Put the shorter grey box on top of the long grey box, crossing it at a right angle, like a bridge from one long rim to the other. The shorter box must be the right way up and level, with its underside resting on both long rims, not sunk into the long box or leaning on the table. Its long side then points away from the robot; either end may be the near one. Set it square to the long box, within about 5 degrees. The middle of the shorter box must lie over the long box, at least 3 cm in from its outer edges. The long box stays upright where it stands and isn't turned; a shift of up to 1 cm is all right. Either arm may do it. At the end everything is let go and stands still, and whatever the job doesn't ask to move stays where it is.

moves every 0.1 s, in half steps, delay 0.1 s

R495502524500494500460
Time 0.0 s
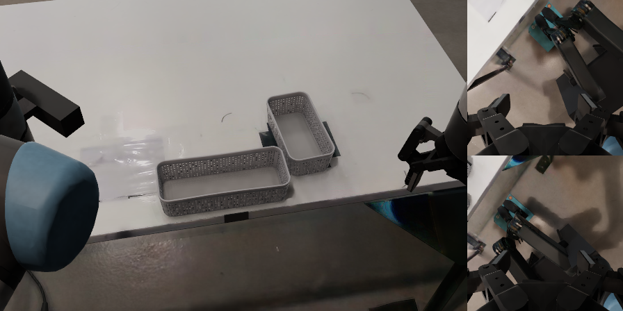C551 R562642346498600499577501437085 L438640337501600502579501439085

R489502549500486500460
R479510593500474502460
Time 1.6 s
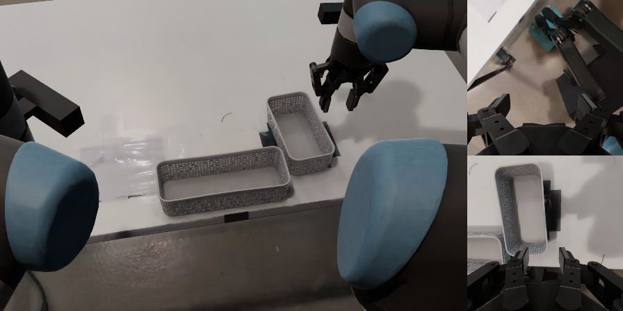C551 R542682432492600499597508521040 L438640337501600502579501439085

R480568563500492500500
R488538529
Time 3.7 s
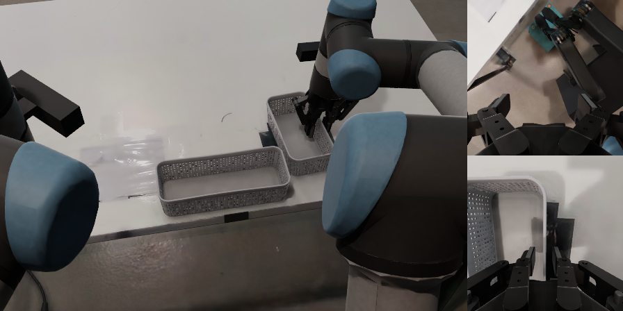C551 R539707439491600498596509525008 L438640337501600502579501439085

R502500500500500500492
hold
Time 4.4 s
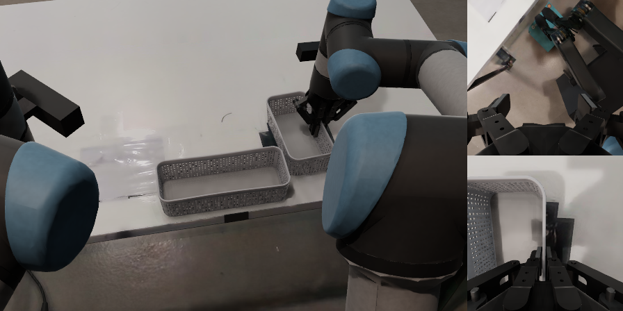C551 R539705439491600497596509525004 L438640337501600502579501439085

R502404502
R502402502
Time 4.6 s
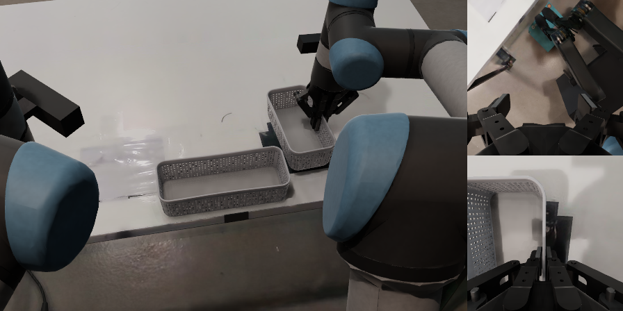C551 R539697439491600497596509525004 L438640337501600502579501439085

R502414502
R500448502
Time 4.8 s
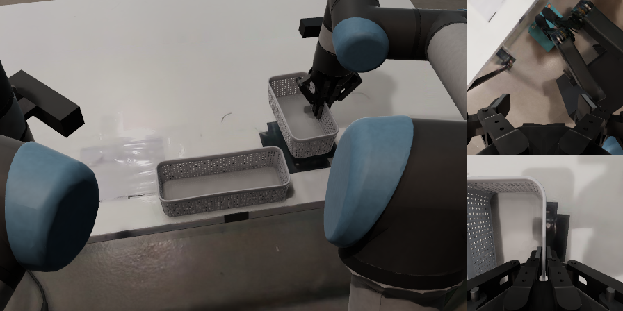C551 R539690439491600497596509525004 L438640337501600502579501439085

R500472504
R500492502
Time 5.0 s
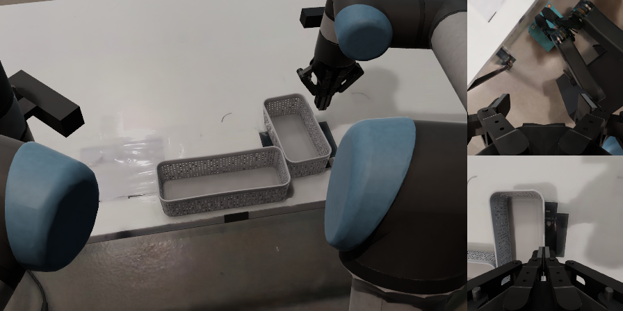C551 R539688439491600497596509525001 L438640337501600502579501439085

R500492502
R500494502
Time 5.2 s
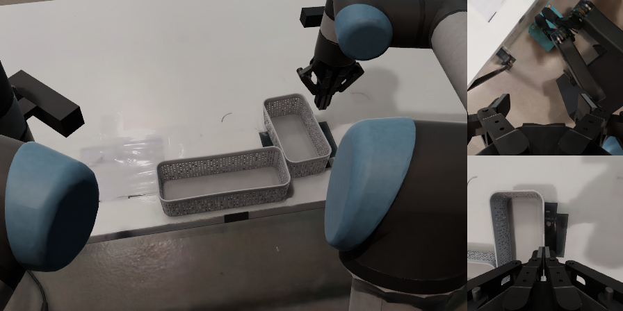C551 R539688439491600497596509525001 L438640337501600502579501439085

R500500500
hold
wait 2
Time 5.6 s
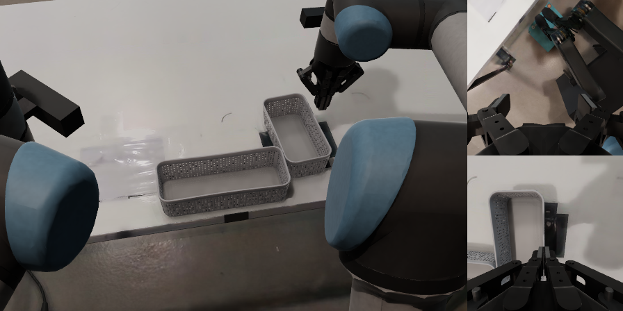C551 R539688439491600498596509525001 L438640337501600502579501439085

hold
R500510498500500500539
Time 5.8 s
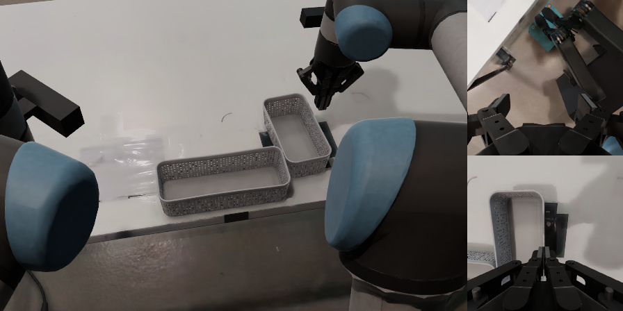C551 R539688439491600498596509525001 L438640337501600502579501439085

R498524496500500500539
R496544496500498500539
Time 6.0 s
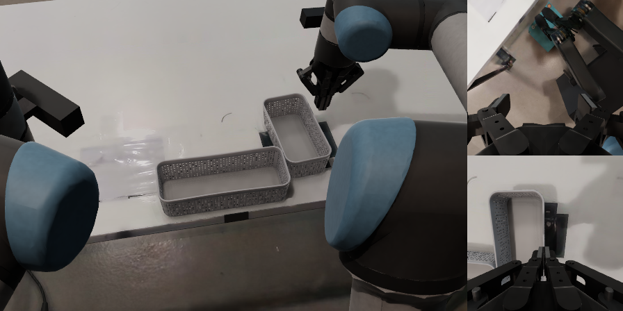C551 R539689439491600498596509525014 L438640337501600502579501439085

R494560496500498500526
R494570498498498500513
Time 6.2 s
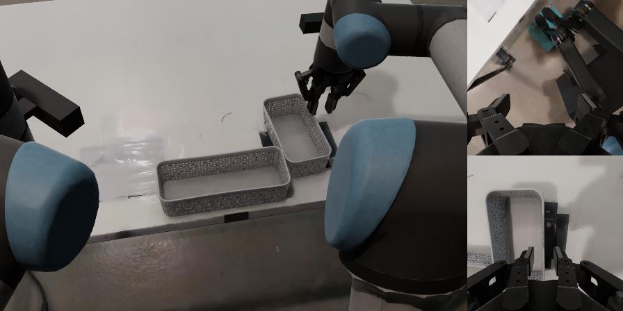C551 R538693439492600498596509526039 L438640337501600502579501439085

R492574496
R492562498
